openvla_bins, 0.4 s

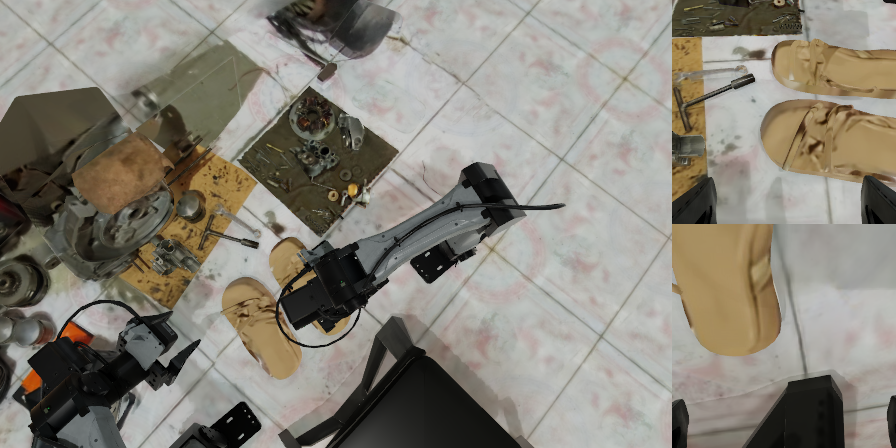R 22 138 889, 6 26 96, 77 -62 12, 98. L -278 190 828, 54 -43 72, 73 66 -16, 70. Camera 1036, 0 -27 -96

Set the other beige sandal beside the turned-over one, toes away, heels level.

done
